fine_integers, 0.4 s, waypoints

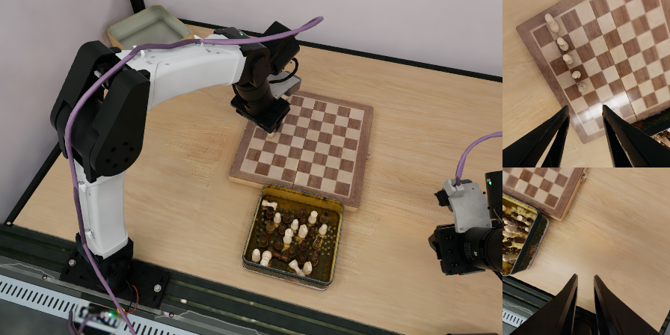R 175 -242 134, 37 17 -91, 42 -91 0, 20. L 371 105 96, 25 -14 -96, -43 -90 3, 41. Camera -119 6 725, 51 14 -85, 27 -96 0
17550,-24151,13402,-29177,-6396,-6192,1969,37147,10475,9603,29533,-6545,4224,4141

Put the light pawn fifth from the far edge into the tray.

17554,-24134,13404,-29168,-6412,-6201,1947,38873,10778,9503,29701,-6383,4772,4180
